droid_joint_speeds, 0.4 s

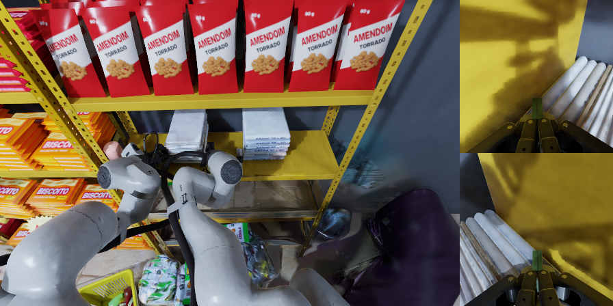R joints -56 -43 83 -125 82 160 64, 584 25 20, 75 26 -60, -64 6 -77, 0. L joints -12 -14 -3 -138 -70 169 -25, 596 182 18, 71 -37 -60, 63 -5 78, 0. Camera -62 -47 752, 66 -3 -75, -8 -100 -3

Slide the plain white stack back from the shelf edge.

[0.23, -0.06, -0.13, -0.14, -0.01, 0.00, 0.07, 1.00, 0.00, -0.18, -0.02, -0.18, -0.01, 0.00, -0.02, 1.00]
